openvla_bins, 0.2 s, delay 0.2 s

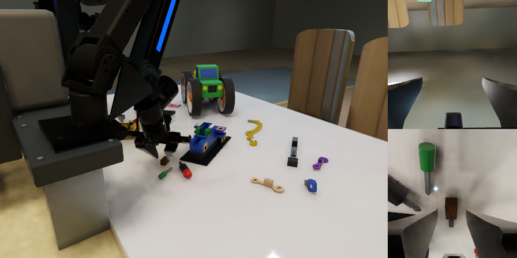R -84 75 764, 11 70 71, -96 -10 25, 34. L -290 -360 962, 79 -21 58, -62 -33 72, 85. Camera 383, 0 -93 -37

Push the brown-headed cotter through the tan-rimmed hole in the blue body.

128 131 131 128 128 128 103 128 128 128 128 128 128 255
